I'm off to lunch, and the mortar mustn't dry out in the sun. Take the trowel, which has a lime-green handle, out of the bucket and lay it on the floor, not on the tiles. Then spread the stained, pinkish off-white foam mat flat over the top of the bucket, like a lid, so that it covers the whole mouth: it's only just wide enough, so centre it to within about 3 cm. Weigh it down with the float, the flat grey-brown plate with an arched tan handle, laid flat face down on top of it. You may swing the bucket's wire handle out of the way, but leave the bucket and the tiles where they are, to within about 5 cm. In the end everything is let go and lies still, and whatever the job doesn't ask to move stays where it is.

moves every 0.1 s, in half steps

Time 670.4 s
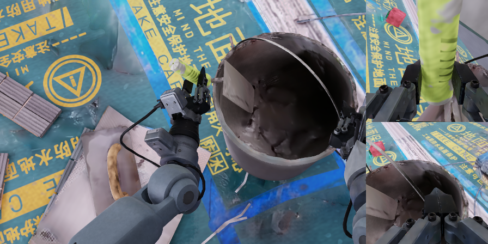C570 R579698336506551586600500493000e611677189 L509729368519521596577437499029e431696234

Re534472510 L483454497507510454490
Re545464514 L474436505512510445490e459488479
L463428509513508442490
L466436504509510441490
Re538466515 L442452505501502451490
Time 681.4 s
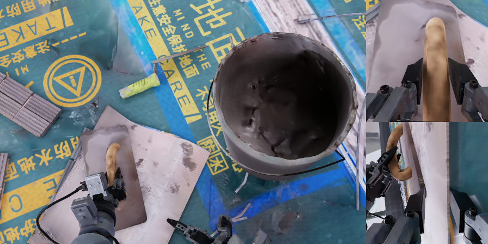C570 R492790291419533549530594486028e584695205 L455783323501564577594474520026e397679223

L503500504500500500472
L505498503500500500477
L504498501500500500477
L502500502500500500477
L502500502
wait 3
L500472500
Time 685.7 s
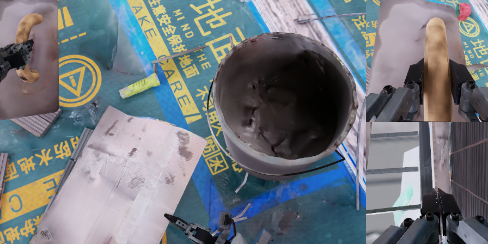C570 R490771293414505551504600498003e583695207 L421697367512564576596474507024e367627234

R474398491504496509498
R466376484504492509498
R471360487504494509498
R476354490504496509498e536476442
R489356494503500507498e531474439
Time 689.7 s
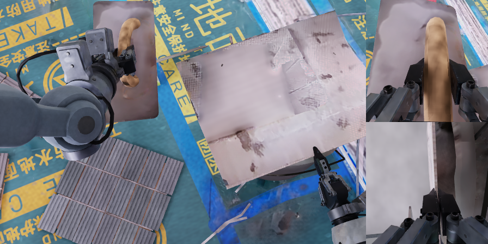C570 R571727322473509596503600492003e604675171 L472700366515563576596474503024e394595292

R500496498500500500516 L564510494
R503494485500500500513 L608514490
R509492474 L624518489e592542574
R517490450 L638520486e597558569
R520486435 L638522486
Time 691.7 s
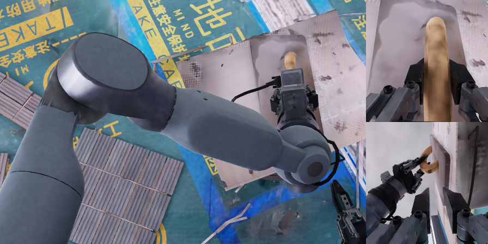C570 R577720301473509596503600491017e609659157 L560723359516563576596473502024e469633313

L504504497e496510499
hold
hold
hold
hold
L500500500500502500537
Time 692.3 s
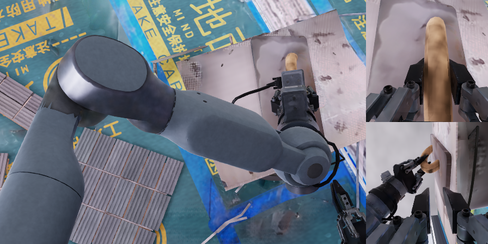C570 R577720301473509596503600491017e609659157 L560723358516563576596473502026e469634313

L500500500500502500537
L498490488500502500532
L496480476500502502513
L491456455
L486438438
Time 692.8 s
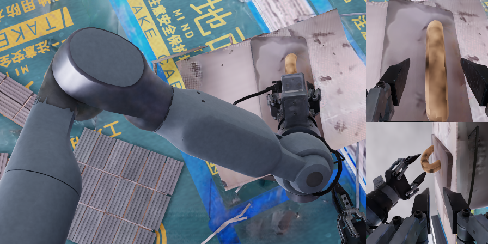C570 R577720301473509596503600491017e609659157 L558717353515563576597474502060e468630314

L490428429
L488428429
L494446446e495474505
L497464464e494490503
L495490483
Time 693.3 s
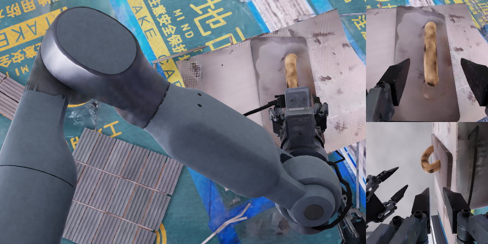C570 R577720301473509596503600491017e609659157 L556704340516563576597474501060e468622316

L499498494
hold
hold
hold
hold
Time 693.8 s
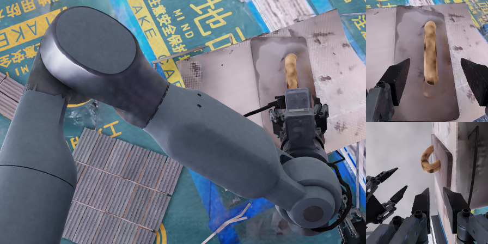C570 R577720301473509596503600491017e609659157 L556703340516563576597474501060e468622316

hold
hold
hold
hold
hold
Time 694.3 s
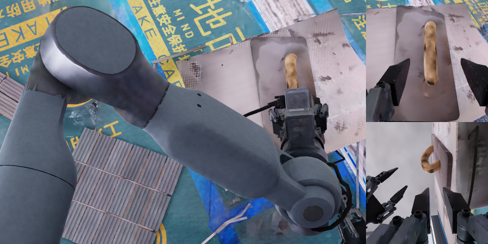C570 R577720301473509596503600491017e609659157 L556703340516563576597474501060e468622316

hold
hold
hold
hold
hold
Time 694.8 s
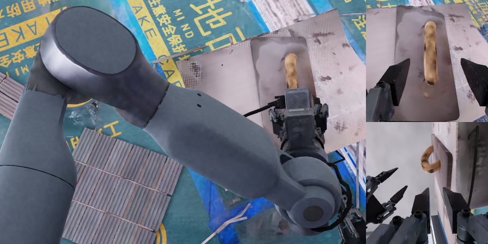C570 R577720301473509596503600491017e609659157 L556703340516563576597474501060e468622316

done
